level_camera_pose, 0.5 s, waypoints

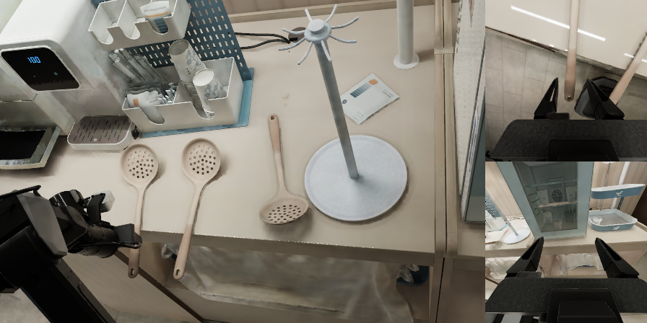R 352 637 49, 20 -1 98, 97 11 -20, 91. L -507 829 435, -3 95 33, 100 1 6, 48. Camera 871, -24 79 57, 96 29 0
R588659262520499598597511480091 L373707359497595533600501506048

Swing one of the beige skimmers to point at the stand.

L373711360498594533600501504047
